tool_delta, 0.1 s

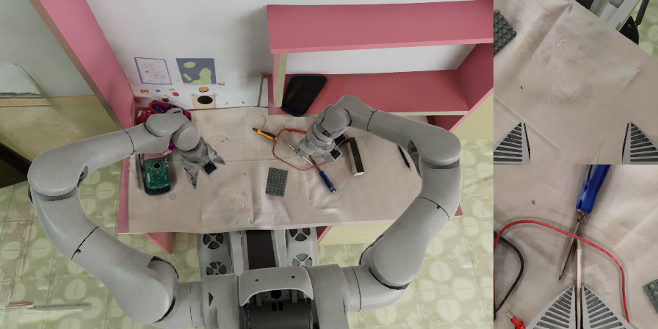R 185 1241 587, -15 98 16, -70 1 -72, 5. L -154 1148 468, 10 99 1, -76 9 -64, 119. Camera 1258, -2 92 40, 100 2 0

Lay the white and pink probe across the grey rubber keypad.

R494503498499500500495 L500500500
